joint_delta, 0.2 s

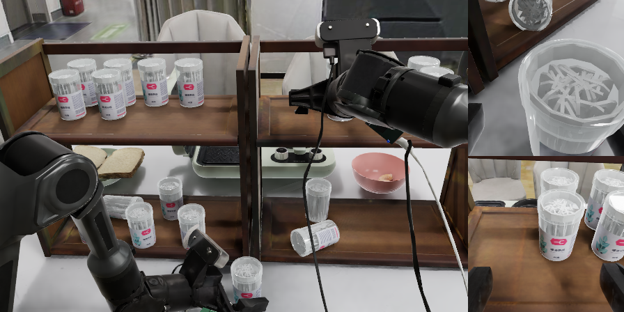R joints 40 78 -76 -55 49 61, 374 -137 345, 91 -1 -42, 0 -100 4, 78. L joints -38 113 -29 19 -56 -4, 292 14 29, 54 -72 -44, -80 -60 0, 83. Camera -249 -31 604, 86 8 -50, 7 -100 -3

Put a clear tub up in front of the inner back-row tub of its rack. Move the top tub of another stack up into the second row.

R456375579733390214506 L379468508212552555501
